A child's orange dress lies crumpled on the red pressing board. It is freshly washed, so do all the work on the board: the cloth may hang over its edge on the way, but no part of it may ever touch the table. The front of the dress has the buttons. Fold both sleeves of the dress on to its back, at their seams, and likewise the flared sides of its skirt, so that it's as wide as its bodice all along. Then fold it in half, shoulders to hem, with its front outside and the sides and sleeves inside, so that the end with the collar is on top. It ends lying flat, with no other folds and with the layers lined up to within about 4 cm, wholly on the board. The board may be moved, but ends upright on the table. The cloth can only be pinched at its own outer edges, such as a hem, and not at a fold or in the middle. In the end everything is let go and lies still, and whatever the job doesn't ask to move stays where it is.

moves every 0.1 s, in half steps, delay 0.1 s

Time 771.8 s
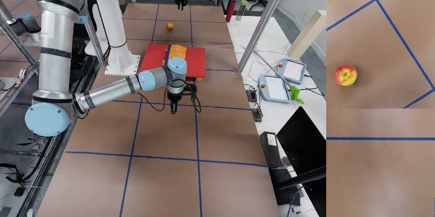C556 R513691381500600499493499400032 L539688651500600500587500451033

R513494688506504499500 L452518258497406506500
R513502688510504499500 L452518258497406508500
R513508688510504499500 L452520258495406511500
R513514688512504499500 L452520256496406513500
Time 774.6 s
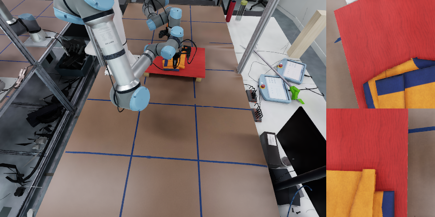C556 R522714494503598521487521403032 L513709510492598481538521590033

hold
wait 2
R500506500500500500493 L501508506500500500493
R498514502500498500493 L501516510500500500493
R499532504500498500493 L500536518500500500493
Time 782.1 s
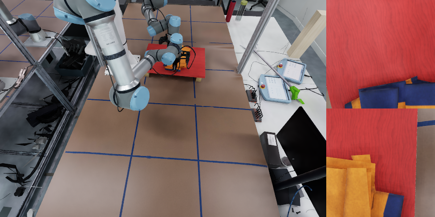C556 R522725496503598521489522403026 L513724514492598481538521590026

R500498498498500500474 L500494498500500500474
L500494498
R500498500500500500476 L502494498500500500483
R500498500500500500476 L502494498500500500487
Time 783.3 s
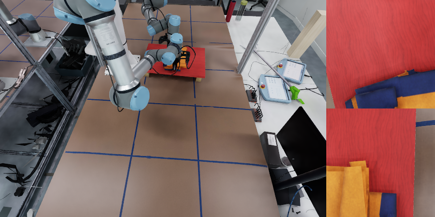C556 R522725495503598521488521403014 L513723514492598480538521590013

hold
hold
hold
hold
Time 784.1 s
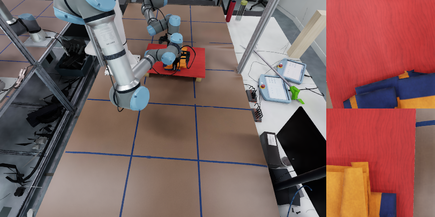C556 R522725495503598521488521403014 L513724514492598481538521590013

hold
hold
hold
hold
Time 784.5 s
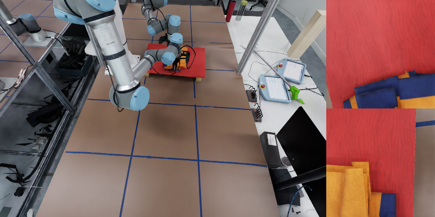C556 R522725495503598521488521403014 L513723514492598481538521590013

hold
hold
hold
hold
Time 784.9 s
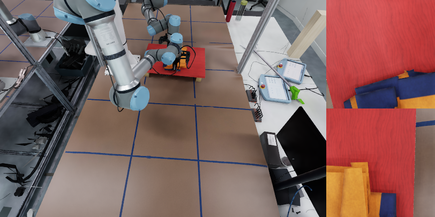C556 R522725495503598521488521403014 L513723514492598481538521590012

hold
R498490502 L500488502
R498478502 L500476504
R499450506 L503448510501500496490
R499422512 L506422515501498492490
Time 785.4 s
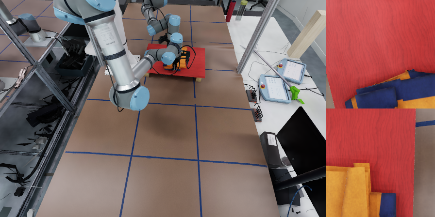C556 R522724495503598521488521403014 L512722514492598480538521590012

R500400516 L511396521501498490490
R498384518 L511382525501498488490
R498378518 L511376527501498488490
R498376518500498502490 L511374527500498486490
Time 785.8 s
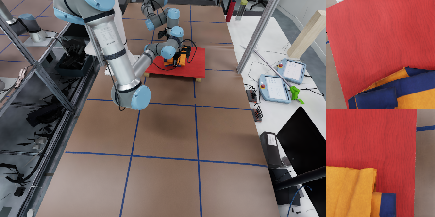C556 R522714497503598521488521403014 L513711515496598481538520590012

R498394514 L511394525501498488490
R499412512 L510412519501498490490
R499440508 L508440513501498494490
R499462506 L507462509
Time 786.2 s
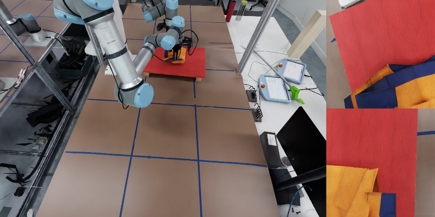C556 R522700499502598521489521403014 L513697518501598481539517591012

R499480504 L507478505
R500490502 L504488503
R500494502 L504494501
L504496501
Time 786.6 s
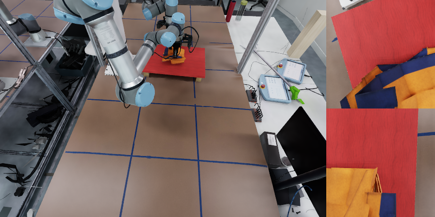C556 R522697499502598521489521403014 L514695519501598481539517591012

L504498501
hold
R500504498
R500504498
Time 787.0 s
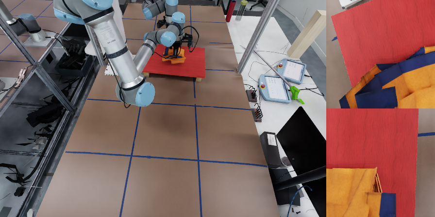C556 R522697500502598521489521403014 L514694519502598481538517591012

R500504498
R500504498
R500504498
hold
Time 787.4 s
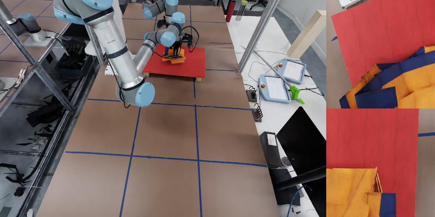C556 R522697499502598521489521403014 L514694519502598481538517591012

hold
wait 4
R499490504 L501492506500502500490
R497482506 L503484510
R494458513 L507460525500508500490
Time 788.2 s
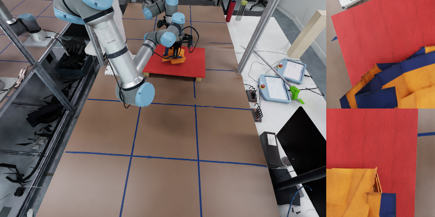C556 R522697499502598520489521403014 L514694519502598481539517591012

R491434521500498500490 L515438538500510500490
R488404530 L521406558502516500490
R487378538498496500490 L527382573504520501490
R481358543496496500490 L533362587504526501490
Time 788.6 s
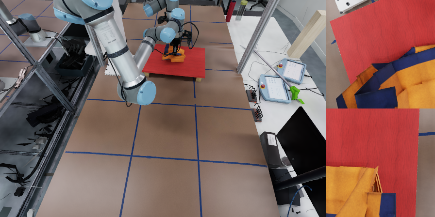C556 R520689502501598520489520403014 L516686524500598482543516589012

R478346547496496500490 L536348594504528501490
R470342548494494503490 L543342600504538498490
R462340547494494503490 L547340603503546496490
R449346545494494503490 L557346606503562492490
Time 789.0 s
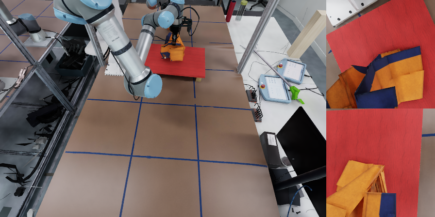C556 R518671508500598518491518402014 L521668536498599484555515582012

R438350540494494503490 L566350609503574490490
R428358539494494501490 L576360609502590486490
R420368536494494501490 L582366609502600484490
R416386541492494501490 L589384602502612480490
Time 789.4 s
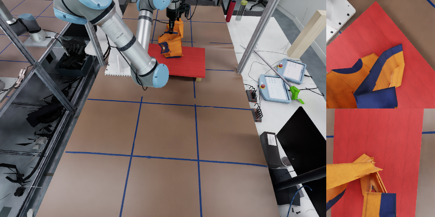C556 R510654513498599515493515401014 L529651549498599486579510560012

R414400541492494503490 L594398593499618478490
R417422547492494503490 L596418579497626476490
R420440550492494503490 L601436566495630474490
R427456557492496503490 L601454552495634472490
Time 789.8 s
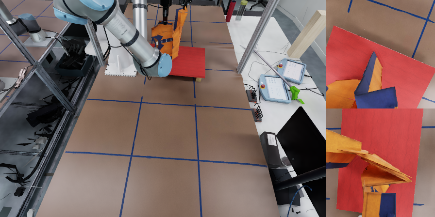C556 R500643518497599511495511401014 L540640560500599486599502514012

R431468563492496503490 L602466540493638473490
R440478572492496503490 L600476528492638469490
R450484581492498503490 L597482518492640469490
R461488592492498501490 L591486505490640465490
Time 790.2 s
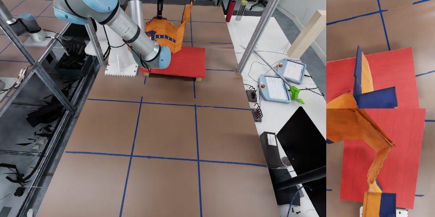C556 R493640525496600508496508400014 L551636564502599483593492465012

R470490600494498501490 L588488495490640465490
R480490613494500499490 L583488484487638463490
R487490623494500499490 L577486474485636464490
R495486640494500497490 L572484467484632466490
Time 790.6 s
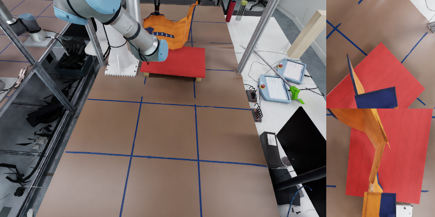C556 R489639538495600505497505400014 L563635563504597475549477416012

R503482651494500497490 L568480461482628466490
R508480660494500497490 L561478472482614470490
R513478666494500497490 L554476483483602474490
R516480661 L548476512485580480490
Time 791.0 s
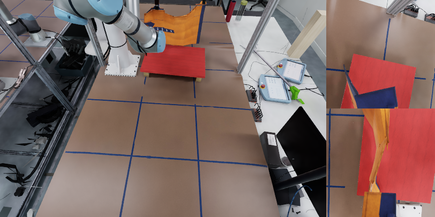C556 R489637556496600502497501400014 L570633559502594467498467406012

R517480657 L541478537488562483490
R515484637 L533482556493542489490
R515486619 L529486571495524493490
R511490591 L522490566498514496490
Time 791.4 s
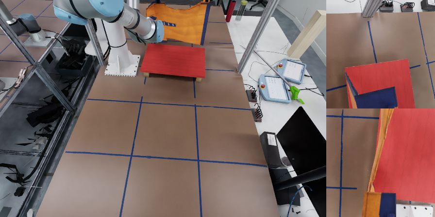C556 R491636572497600500497500400014 L575631562499593463475464410012

R509492569 L515494557500506498490
R505494544 L511496539
R503494528 L505496526
R502494516 L504496514
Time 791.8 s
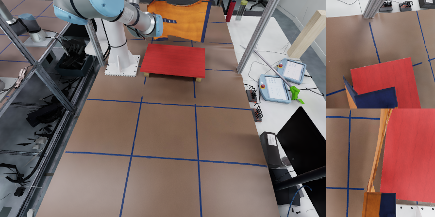C556 R492635581497600500497500400014 L577630569498593462471463412012

R501494508 L501496508
R500496504 L500496504
R500496504 L500498504
R500496502
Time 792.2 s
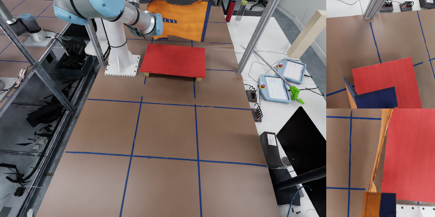C556 R492635582497600500497500400014 L577630570498593462470463412012

hold
hold
hold
hold
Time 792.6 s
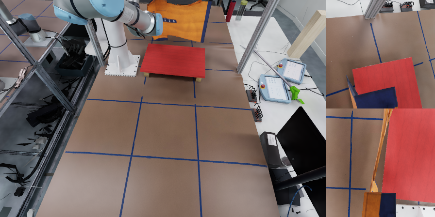C556 R492634583497600500497500400014 L577630570498593462471464412012

hold
hold
hold
hold
